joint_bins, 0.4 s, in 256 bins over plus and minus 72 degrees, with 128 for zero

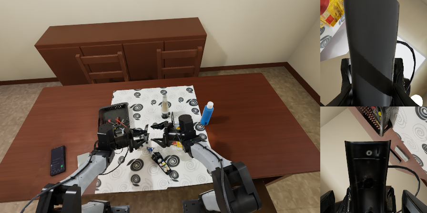R joints 14 81 40 12 -52 101, 317 -15 185, 34 89 -30, -61 -3 -79, 68. L joints -10 77 34 19 59 -106, 300 31 196, 31 -93 -21, 62 4 78, 39. Camera -66 -39 876, 62 -2 -78, -7 -100 -3

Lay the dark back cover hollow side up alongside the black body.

133 134 130 135 132 131 177 128 128 128 128 128 128 89
